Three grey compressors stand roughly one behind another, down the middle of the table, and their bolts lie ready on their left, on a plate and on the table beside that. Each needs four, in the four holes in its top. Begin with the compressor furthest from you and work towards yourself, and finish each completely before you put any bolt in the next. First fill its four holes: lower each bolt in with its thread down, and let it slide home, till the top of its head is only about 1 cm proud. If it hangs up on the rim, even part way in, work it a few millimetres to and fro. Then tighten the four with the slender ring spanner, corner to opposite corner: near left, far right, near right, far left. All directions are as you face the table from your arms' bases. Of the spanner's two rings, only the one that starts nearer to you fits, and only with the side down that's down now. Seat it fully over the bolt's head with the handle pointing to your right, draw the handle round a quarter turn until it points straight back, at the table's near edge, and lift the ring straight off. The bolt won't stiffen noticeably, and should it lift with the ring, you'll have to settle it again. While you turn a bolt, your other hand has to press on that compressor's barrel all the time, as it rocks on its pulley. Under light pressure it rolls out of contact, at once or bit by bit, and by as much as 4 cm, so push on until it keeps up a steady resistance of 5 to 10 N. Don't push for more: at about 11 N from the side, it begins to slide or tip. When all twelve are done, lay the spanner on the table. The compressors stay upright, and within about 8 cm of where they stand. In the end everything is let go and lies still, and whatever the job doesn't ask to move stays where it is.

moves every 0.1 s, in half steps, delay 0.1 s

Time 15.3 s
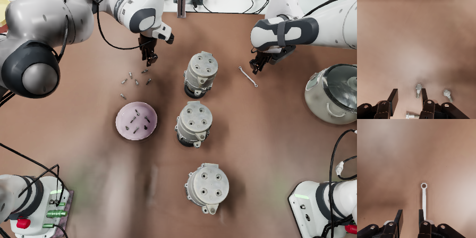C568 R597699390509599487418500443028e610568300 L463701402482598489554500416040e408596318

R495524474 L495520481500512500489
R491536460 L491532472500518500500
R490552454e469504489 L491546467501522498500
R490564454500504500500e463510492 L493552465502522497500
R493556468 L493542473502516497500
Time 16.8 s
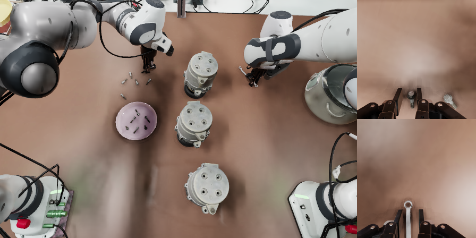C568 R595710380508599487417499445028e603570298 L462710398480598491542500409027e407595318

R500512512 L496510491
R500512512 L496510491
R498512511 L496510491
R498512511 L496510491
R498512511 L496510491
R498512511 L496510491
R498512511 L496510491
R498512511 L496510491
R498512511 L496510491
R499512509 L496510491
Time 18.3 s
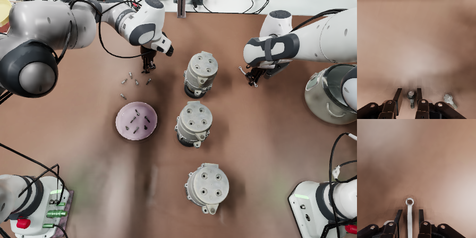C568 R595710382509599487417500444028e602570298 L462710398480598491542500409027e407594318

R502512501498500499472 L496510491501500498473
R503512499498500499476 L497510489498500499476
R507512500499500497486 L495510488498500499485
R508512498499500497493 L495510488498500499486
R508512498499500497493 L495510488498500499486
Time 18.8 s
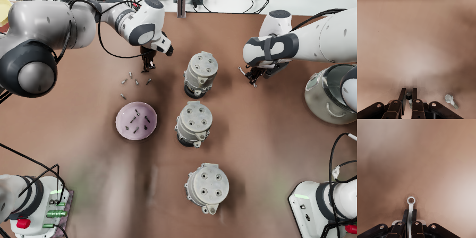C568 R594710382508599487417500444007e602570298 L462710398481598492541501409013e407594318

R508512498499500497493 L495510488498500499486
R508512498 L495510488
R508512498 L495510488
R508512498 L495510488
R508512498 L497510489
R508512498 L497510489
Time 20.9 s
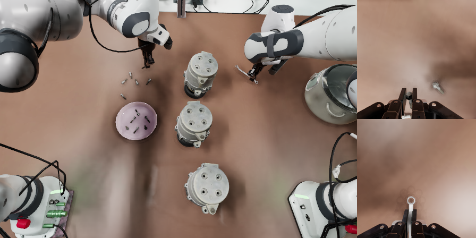C568 R593704384506599490436496424007e604568296 L465696396492599490535493407013e401584315

R491390464497400521493 L538328420492526442490
R491398460497398521493 L544342417494528439490
R491404460499398521493 L557356420498528436490
R493408461501398522493 L565364425501528436490
R495408462504398521493 L586376437504526435490
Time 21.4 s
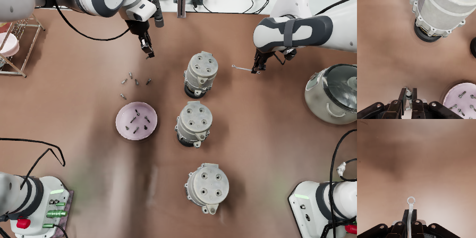C568 R588689384498600492494492400007e611560290 L476665385529594484512479403013e387566305

R496410460505396519493 L603384447506526434490
R496408460508396518493 L624406466509524433490
R496410460509396517493 L641424481510522432490
R494408459511398516493 L657450497513520431490
R493408461511398516493 L672470508511518430490
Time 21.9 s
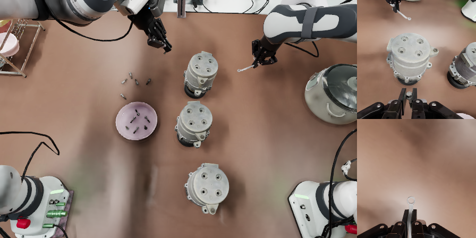C568 R585677383490599494557501418007e618554284 L496647377561577481487486402013e381563302

R491404460514398515493 L682488514510514432490
R489400459516398516493 L691494519510512432490
R489402459514408515493 L677502518507508441490
R488404458513418513493 L662510516503506448490
R491414460510436511493 L622512518500502461490
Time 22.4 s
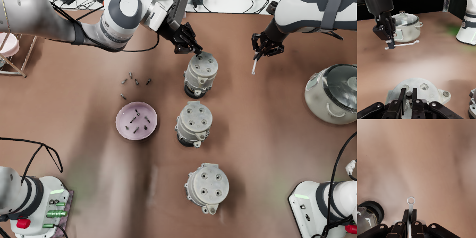C568 R580663381484599496594514468007e623550278 L525648375581555480474503404013e384577315

R495424462509450508493 L589512522499498469490
R499440467504470505493 L556506526496496479490
R502452469501484503493 L538498527495496485490
R507464472499492502493 L527488525495496488490
R508470475 L522484522496496491490
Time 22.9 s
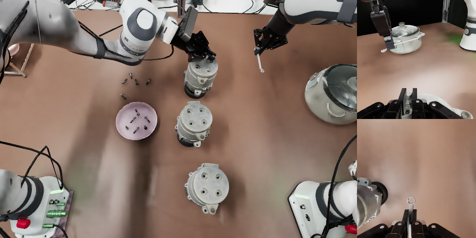C568 R577653379481598497598519493007e626548273 L536655374587545479472508404013e388590322

R509472477 L521480519495496492490
R509474477 L520482517495496492490
R509474477 L519480516495496492490
R510476478 L519482516495496492490
R510476478 L519482516497496494490
R511478481 L518482517497496494490
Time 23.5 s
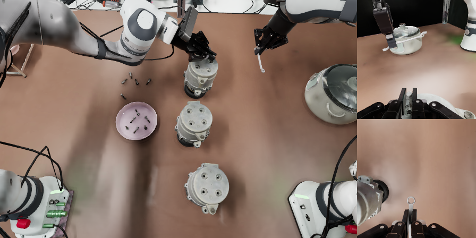C568 R577652378480598497598520494007e626547272 L536655375587544478472508404013e388591323

R510484483 L518480517494496494490
R509488484 L518480517494494494490
R509490484 L519482516494494494490
R509490484 L519482516494496494490
R511490486 L519482516494496494490
R511490486 L519482516494496494490
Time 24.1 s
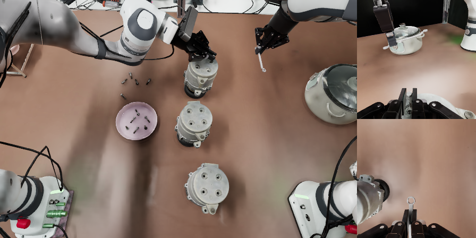C568 R577651378480598497598520495007e627547271 L537655375587544479472508404013e389591323

R510490487 L519482516494496494490
R508492486 L519482516494496494490
R507492488 L516484512496496495490
R509494489 L511490509496498495490
R508496491 L505494503
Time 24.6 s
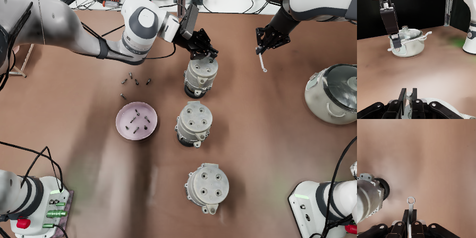C568 R578650377480598496598520494007e627547271 L538653376588542479474508404013e390592323

R507496492
R507498492
R506496494
R506496494
R508496495
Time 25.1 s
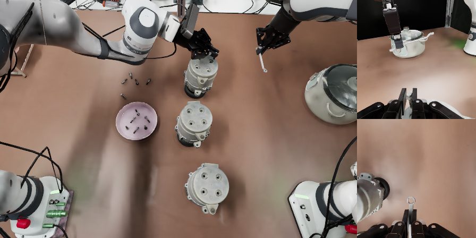C568 R578650376480598496598520494007e627547270 L539653377589541480475507404013e390592323

R508496495
R508496495
R506496494
R506496494
R506498494
R506498494
R506498497
R506498497
R506498497
R506498497
R505498496
R505498496
R505498496
R504500498
R505500499
R505500499
R505500499
R503500499e501500498
R501500498501494498493e501500498
R497502498503488499493e501500498
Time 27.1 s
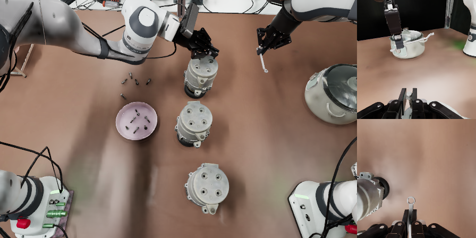C568 R578650376480598496598520495007e628547270 L539653377589541479474507404013e390592323

R493504496506480501493e499500497
R490504497508472502493e499500497
R486506496510464506493e499500497
R480508498512458507493e499500497
R473508498514452511493e499500497
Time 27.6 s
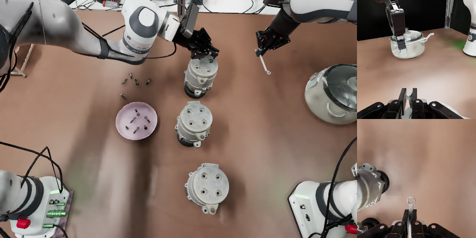C568 R577650375480598495597521511007e628546269 L539653377589541479474507404013e390592323

R466510499518448513493e498500496
R462510501520446514493e498500496
R463512499522442513493e498500496
R462510498524440514493e498498496
R462510498524438514493e499498495
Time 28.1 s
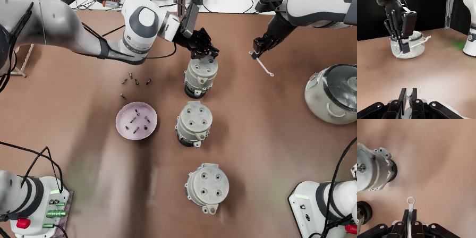C568 R573652373476597495586524546007e627546269 L539653377589541479474507404013e390592323

R462510498527436513493e499498495
R463510499527436513493e499498495
R466510499528436512493e499498495
R468510500528438512493e499498495
R469510501530440513493e499498495
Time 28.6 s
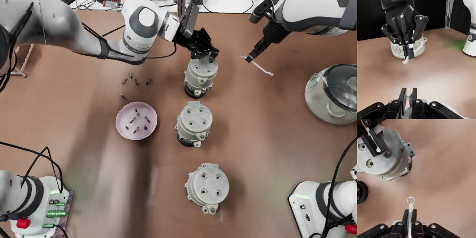C568 R568654371471596497557520580007e627546269 L539653377589541479474507404013e390592323

R469508501528442512493e499498495
R472508500529446510493e499498495
R474506501527450509493e499498495
R476506502527454509493e499498495
R477504503524460510493e500498496
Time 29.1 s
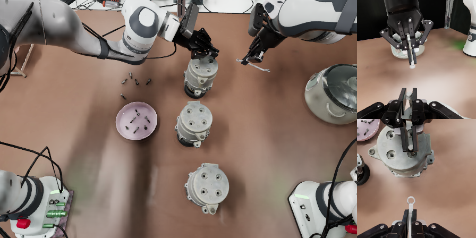C568 R564656370467594499523509597007e627546268 L539653377589541479474507404013e390592323

R479504504521466508493e500500496
R482502503519472507493e499500497
R484502507516480505493e499500497
R489500507513488505493e499500497
R490498508509494505493e501500498
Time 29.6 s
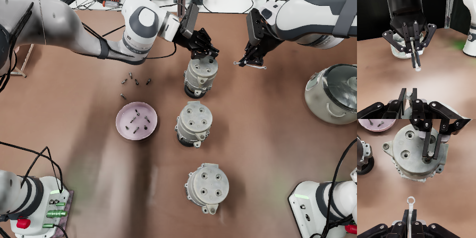C568 R562657369465594500501501600007e627546268 L539653377589541479474507404013e390592323

R494498510507498504493
R494498510507500504493
R494498510507502504493
R494498510507502504493
R496498511505504503493
